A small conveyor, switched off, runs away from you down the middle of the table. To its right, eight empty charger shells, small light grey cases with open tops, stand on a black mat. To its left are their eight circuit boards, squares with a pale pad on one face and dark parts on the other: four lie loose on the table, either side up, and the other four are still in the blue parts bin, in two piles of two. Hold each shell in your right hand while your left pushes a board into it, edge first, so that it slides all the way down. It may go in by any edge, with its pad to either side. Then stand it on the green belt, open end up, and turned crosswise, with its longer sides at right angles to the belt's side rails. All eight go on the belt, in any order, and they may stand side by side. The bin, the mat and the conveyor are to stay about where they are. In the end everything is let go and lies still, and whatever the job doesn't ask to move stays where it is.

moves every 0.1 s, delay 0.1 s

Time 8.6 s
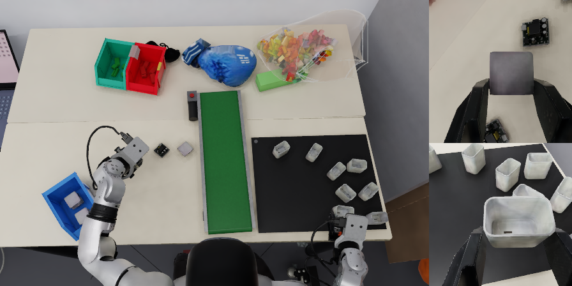C567 R575732299508551585600497493046e560722226 L439733342519576562557543430037e427701270

R443497519494470501490 L521483503516547531490
R443499518494470500490 L522480503519547531490
R443500518493470499490e523486531 L521481502520546530490
R443501517493470499490e521484536 L520481500521545529490
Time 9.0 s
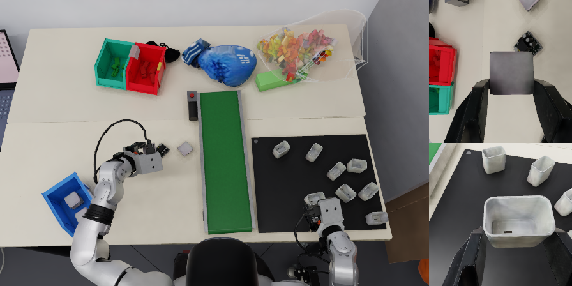C567 R558729306481555581597495526046e566719233 L446728342527572564501566425037e425698269

R445502516492471499490 L521480499522545528490
R446503516492472499490 L522480496523546527490
R447503515492472498490 L522480494523546526490
R448504515492471497490 L522481491524546523490
